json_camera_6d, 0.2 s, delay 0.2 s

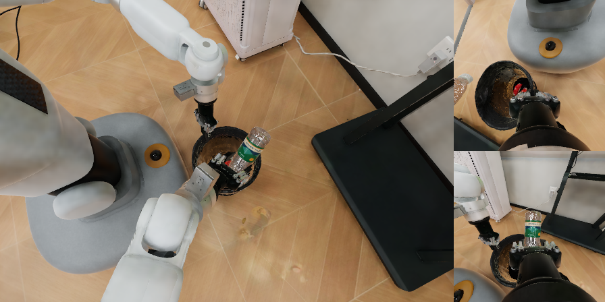R 44 23 618, 51 -33 79, 77 59 -25, 54. L -74 -45 797, -6 64 77, -60 -64 48, 12. Camera 1049, 0 -34 -94
{"right": {"position": [0.044, 0.023, 0.618], "rotation": [0.387, -0.734, -0.559, 0.768, 0.591, -0.245], "gripper": 0.054}, "left": {"position": [-0.074, -0.045, 0.797], "rotation": [-0.799, 0.432, -0.418, -0.598, -0.639, 0.484], "gripper": 0.012}}

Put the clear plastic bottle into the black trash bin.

{"right": {"position": [0.013, 0.003, 0.716], "rotation": [0.298, -0.684, -0.666, 0.813, 0.547, -0.198], "gripper": 0.014}, "left": {"position": [-0.074, -0.045, 0.797], "rotation": [-0.799, 0.432, -0.418, -0.599, -0.638, 0.484], "gripper": 0.000}}
